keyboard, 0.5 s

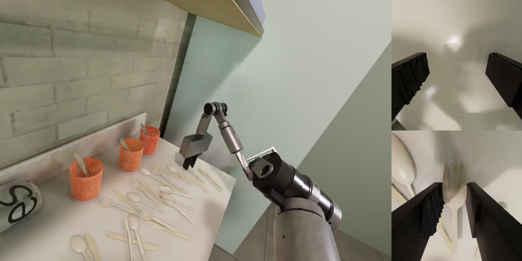R 139 547 691, 0 100 0, 72 0 69, 27. L -450 534 -238, 18 96 -20, -67 27 69, 72. Base. Head -50 36. Camera 575, 15 46 88, 95 -30 0

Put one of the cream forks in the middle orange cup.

R> a3 r14 i1 j1 x3 L> x1
